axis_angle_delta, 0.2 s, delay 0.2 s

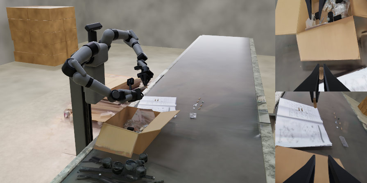R 375 -111 214, 24 91 -33, 89 -8 44, 19. L 356 30 242, 24 -75 -62, -89 8 -44, 6. Camera 903 -1660 839, -32 89 -34, 94 34 0

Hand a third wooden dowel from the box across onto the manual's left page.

right position: 0.8 -2.6 -1.8; rotation: -0.73 0.47 -0.50 12.1; gripper: 2.0
left position: 0.5 5.6 -2.6; rotation: 0.83 0.41 0.38 11.9; gripper: 0.0
